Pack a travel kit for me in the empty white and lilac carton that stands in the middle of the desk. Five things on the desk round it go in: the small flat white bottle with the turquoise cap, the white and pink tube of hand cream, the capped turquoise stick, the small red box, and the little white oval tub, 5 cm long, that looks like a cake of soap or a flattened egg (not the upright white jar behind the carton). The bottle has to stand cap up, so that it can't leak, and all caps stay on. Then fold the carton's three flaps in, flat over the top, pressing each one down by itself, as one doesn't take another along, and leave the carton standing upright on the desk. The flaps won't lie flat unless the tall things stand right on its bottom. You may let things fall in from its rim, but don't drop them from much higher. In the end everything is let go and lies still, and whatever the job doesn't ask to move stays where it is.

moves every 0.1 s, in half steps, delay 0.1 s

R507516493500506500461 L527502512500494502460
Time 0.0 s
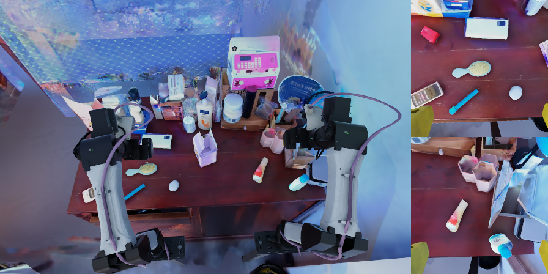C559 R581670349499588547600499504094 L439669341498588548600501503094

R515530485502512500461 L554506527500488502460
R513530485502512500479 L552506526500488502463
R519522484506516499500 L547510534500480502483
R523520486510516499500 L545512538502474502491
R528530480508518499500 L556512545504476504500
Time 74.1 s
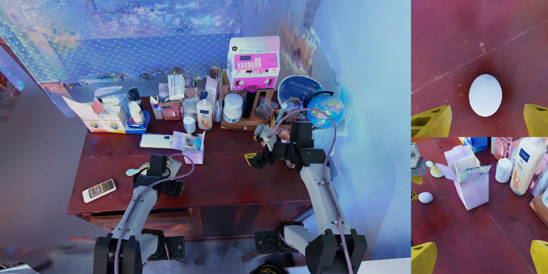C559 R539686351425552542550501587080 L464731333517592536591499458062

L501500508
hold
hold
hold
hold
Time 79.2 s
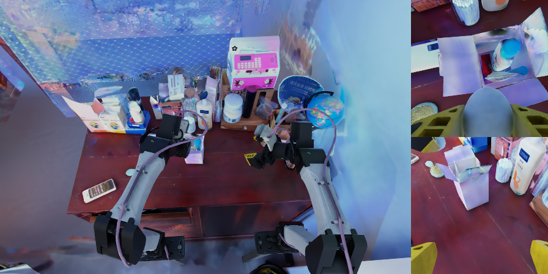C559 R539686351425552542550501587080 L476695361513586550597499476036

L517490556506486503490
L514488551508486503490
L510482545510488501490
L508482543512488501490
L507486539512490501490
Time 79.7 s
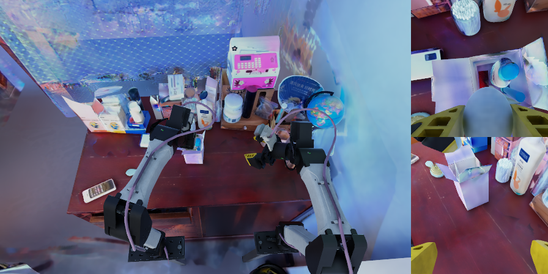C559 R539686351425552542550501587080 L480697367510586549598499482036

L507488537512490501490
L507490535512490501490
L505488535512492501490
L505488535512492501490
L505488535512492501490
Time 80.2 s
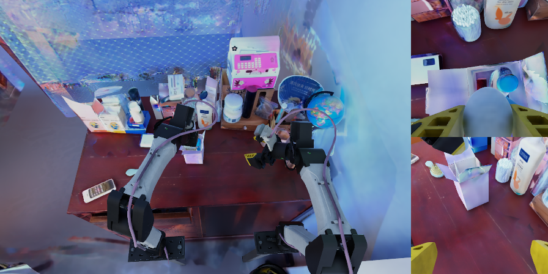C559 R539686351425552542550501587080 L481699371509585551599499485036

L504486528510492501490
L502482524510494501490
L500480522510494503490
L498480520510496503490
L498480520510496503490
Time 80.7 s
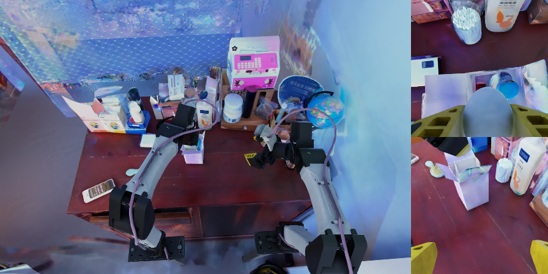C559 R539686351425552542550501587080 L482699372508585552599499486036

L498480520508496503490
L499484516508498501490
L499490510
hold
hold
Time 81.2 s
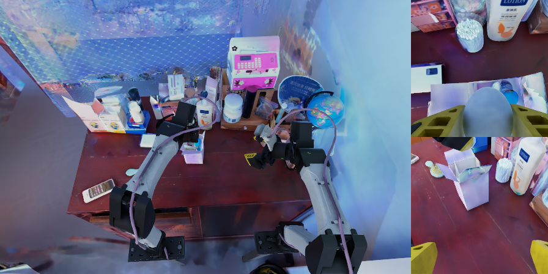C559 R539686351425552542550501587080 L482697374507583555599500488036

hold
hold
L500518498
L500534498
L500546496
L500546496
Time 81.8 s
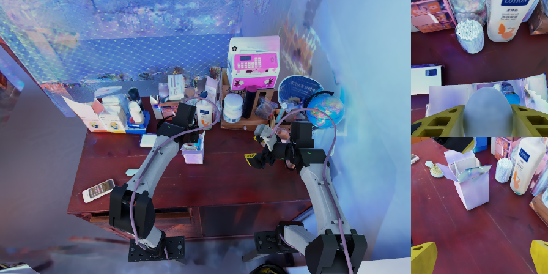C559 R539686351425552542550501587080 L482701374507583555599500488036

L500536500
L502520502
L502520500
L502520498
L500526496
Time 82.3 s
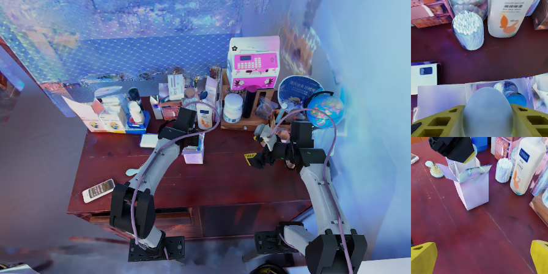C559 R539686351425552542550501587080 L482705375507583556599500488036

L500528496
L500526496
L500524496
L500520496
L500516496
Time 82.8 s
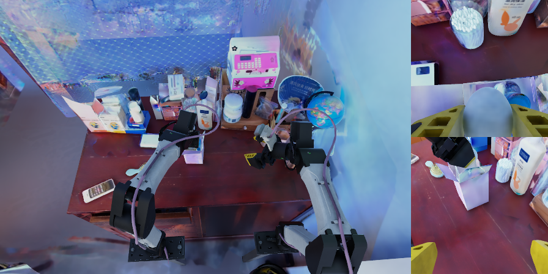C559 R539686351425552542550501587080 L482708375507582556599500488036

L501514494
L501514494
L499514494
L500508496
L500506498
